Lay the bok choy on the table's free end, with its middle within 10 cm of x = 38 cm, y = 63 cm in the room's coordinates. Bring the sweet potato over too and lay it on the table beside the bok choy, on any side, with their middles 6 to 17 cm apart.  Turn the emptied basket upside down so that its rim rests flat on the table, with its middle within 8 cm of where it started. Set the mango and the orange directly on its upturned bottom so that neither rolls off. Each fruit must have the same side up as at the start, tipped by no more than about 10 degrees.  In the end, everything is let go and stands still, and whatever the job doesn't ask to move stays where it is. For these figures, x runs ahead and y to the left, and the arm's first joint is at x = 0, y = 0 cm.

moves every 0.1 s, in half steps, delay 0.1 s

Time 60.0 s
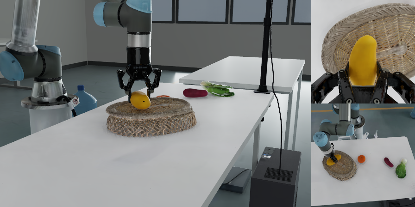C514 R486572537500600500403500476058

R500506500
hold
hold
hold
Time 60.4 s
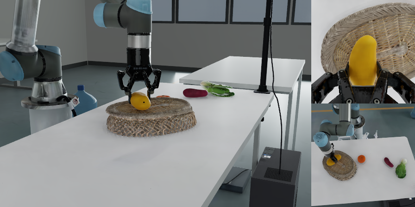C514 R487572537500600500403500476058

hold
R500500500501498502530
R500500500501498502530
R500500500500500500530
R500498500500500500524
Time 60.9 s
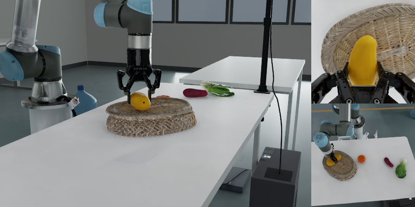C514 R486573537499600501403499475070

R500498500500500500511
hold
hold
hold
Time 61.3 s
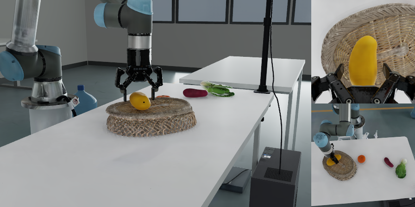C514 R486573537499600501403499475088

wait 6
R500474500
R500448500
R502408499
R502390499
R502394499
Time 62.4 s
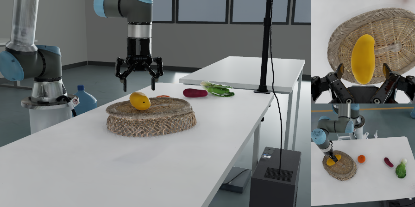C514 R486562537499600501403499475088

R500416500
R500456500
R500482500
hold
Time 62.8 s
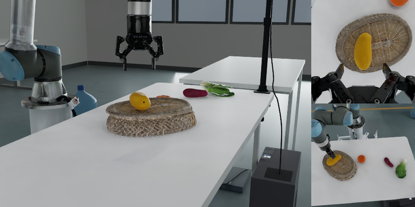C514 R487548537499600501403499475088

hold
R515516524499494498500
R555550584499478498500
R592594666499454498500
R604624730500438500500
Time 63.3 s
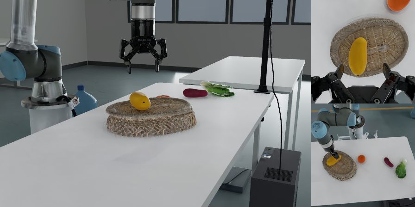C514 R492553546500600500405500468088

R582634751501432502500
R549616728501440502500
R521578659500458500500
R504538575500480500500
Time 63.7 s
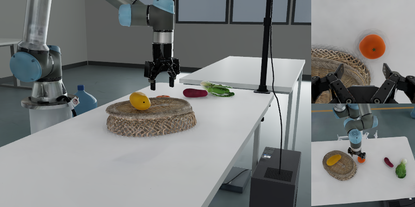C514 R506574587500600500425500434088

R501512518
hold
hold
hold
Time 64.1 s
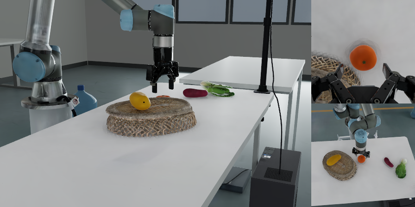C514 R506577593500600500429500430088

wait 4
R498510501
R499518503
R499524503
R499522503
R498520501
R498518501
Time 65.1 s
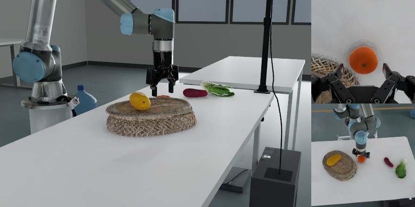C514 R506581593500600500429500430088

R500514500
R501512502
R501512502
R498512501
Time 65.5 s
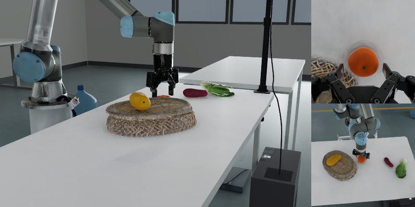C514 R506583593500600500429500430088

R498512501
R498510501
R498510501
R498510501
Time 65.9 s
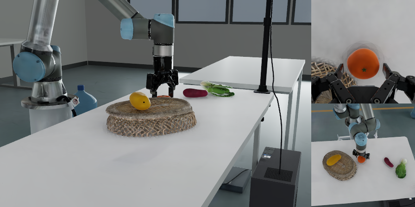C514 R506585593500600500429500430088

R500508500
R500508500
R500506500
R500506500
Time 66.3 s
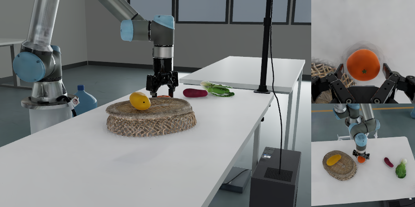C514 R506586593500600500429500430088

R498506501
R498508501
R498508501
R500508500
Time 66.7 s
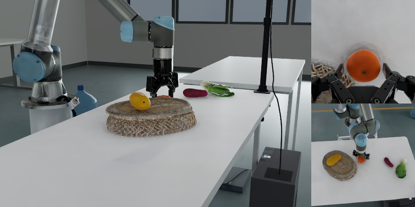C514 R506587593500600500429500430088

R498506501
R498506501
R498506501
R501504502
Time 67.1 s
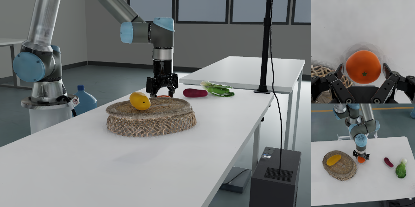C514 R506588593500600500429500430088

hold
hold
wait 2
R500502500500502500460
R500502500500502500460
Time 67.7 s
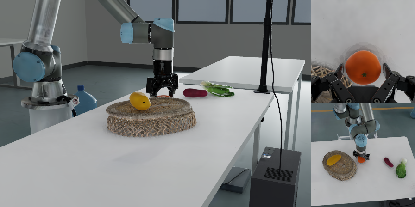C514 R506589593500600500428500430087

R500500500500502500460
R498500501500500500460
R498500501500500500460
R498500501500500500460
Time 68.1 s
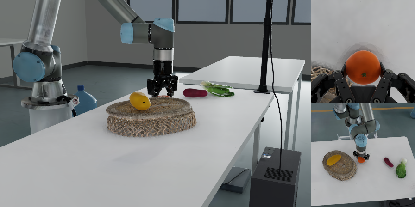C514 R506589593500600500428500431070

R500500500500500500460
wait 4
R499478498
R499456498
R500422500
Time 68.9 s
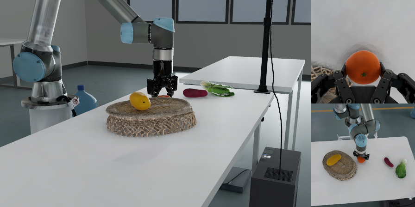C514 R506587593500600500428500431070

R502406499
R502410499
R502426499
R499460498
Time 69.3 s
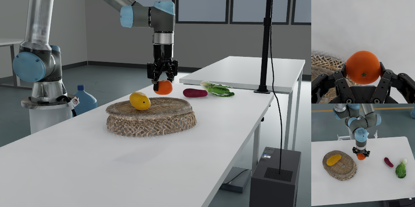C514 R506573593500600500428500431070

R502480499
hold
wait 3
R501498490500498500490
R508496468500492500490
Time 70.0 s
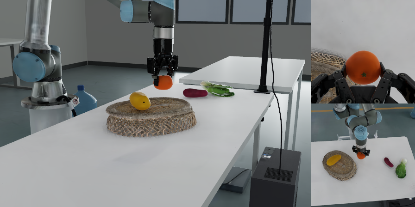C514 R506569593500600500428500431070

R517494434500484500490
R521494404500476500490
R522494381500470500490
R518494370500466500490
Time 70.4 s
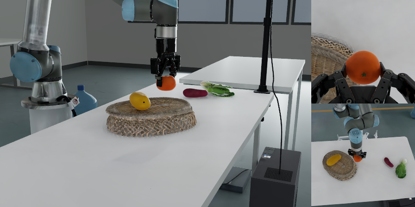C514 R509568581500600500436500423070

R512496366500468500490
R503498376500470500490
R497500399500476500490
R496500434500484500490
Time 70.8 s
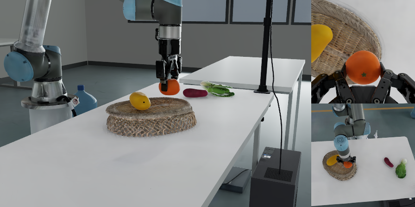C514 R511567558500600500452500412070

R497502470
R498502492
hold
hold
